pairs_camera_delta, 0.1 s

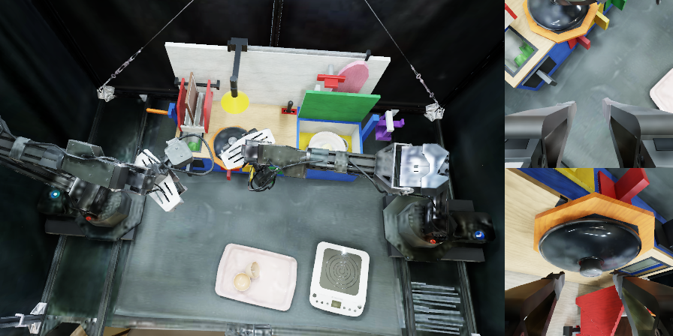R -47 -74 926, -34 -17 92, -84 49 -22, 50. L -185 42 804, 35 10 93, 58 76 -30, 25. Camera 990, 1 -38 -93

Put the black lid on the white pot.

R: position x=-6 y=-1 z=+9 rotation rx=+0.6 ry=+0.0 rz=-1.5 grip=+1 | L: position x=+0 y=+1 z=+1 rotation rx=+0.1 ry=-0.2 rz=+0.2 grip=+1
